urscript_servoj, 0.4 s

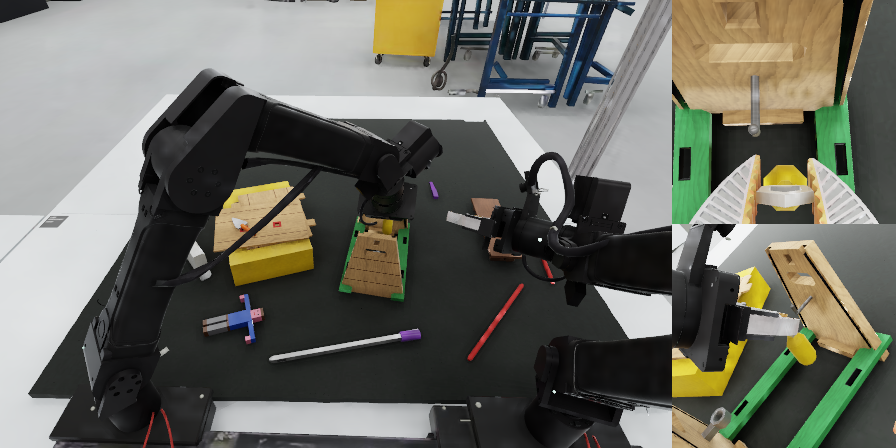R joints -14 60 16 15 -57 5, 277 -211 166, 67 69 -26, 52 -70 -49, 89. L joints -52 123 94 -29 -22 -35, 376 -90 103, 59 -15 -79, -19 -98 4, 19. Camera -208 -4 563, 76 3 -65, 4 -100 0
servoj([-0.2427, 1.0461, 0.2751, 0.2631, -1.0035, 0.0957]) # right
rq_move(3) # right
servoj([-0.9101, 2.1437, 1.6365, -0.5026, -0.3920, -0.6167]) # left
rq_move(200) # left

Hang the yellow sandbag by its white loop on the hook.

servoj([-0.2426, 1.0475, 0.2856, 0.2532, -0.9990, 0.0859]) # right
rq_move(1) # right
servoj([-0.8961, 2.1709, 1.6547, -0.5123, -0.4163, -0.6055]) # left
rq_move(255) # left
